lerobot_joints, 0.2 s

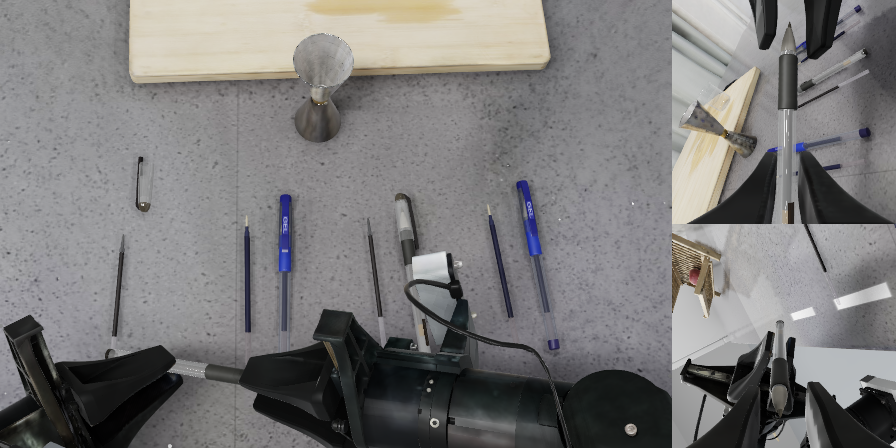R joints 31 78 -46 83 42 6, 229 15 135, 19 89 -42, -44 -31 -84, 24. L joints -13 66 -20 70 -45 1, 241 90 108, 53 -80 -29, -67 -19 -72, 10. Camera 154 5 718, 30 -6 -95, -2 -100 6
{"right_j1.pos": 30.6, "right_j2.pos": 77.9, "right_j3.pos": -46.3, "right_j4.pos": 83.5, "right_j5.pos": 41.6, "right_j6.pos": 6.2, "right_grip.pos": 24, "left_j1.pos": -12.8, "left_j2.pos": 65.9, "left_j3.pos": -20.4, "left_j4.pos": 69.8, "left_j5.pos": -45.3, "left_j6.pos": 0.9, "left_grip.pos": 10}

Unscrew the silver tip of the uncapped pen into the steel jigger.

{"right_j1.pos": 30.5, "right_j2.pos": 77.6, "right_j3.pos": -46.2, "right_j4.pos": 83.4, "right_j5.pos": 41.0, "right_j6.pos": 5.9, "right_grip.pos": 22, "left_j1.pos": -12.8, "left_j2.pos": 65.9, "left_j3.pos": -20.4, "left_j4.pos": 69.8, "left_j5.pos": -45.3, "left_j6.pos": 0.9, "left_grip.pos": 0}
